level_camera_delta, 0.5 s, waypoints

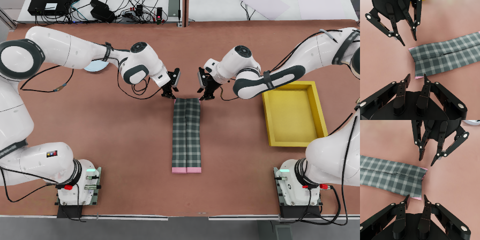R 106 961 510, -41 91 -8, -20 0 98, 44. L -34 959 518, 40 91 -12, -29 0 -96, 44. Camera 1038, -1 93 36, 100 1 0

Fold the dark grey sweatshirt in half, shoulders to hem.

R486524505499499500499 L511525502500498499499
